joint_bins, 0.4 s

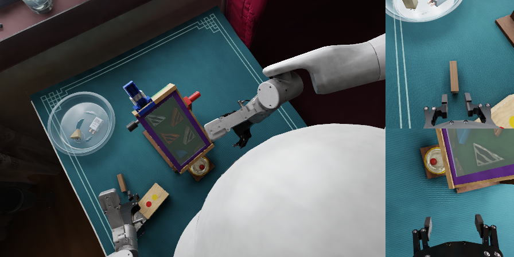R joints 96 69 -127 -135 42 42 24, 233 -143 144, 4 33 -94, 100 -2 3, 70. L joints -44 72 125 -123 -62 -23 52, 242 238 46, 69 -13 -71, -19 -98 -1, 29. Camera 124 56 916, 22 -14 -97, -52 -86 0

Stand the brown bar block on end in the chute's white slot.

128 128 128 128 128 128 128 255 127 109 121 150 112 127 121 103
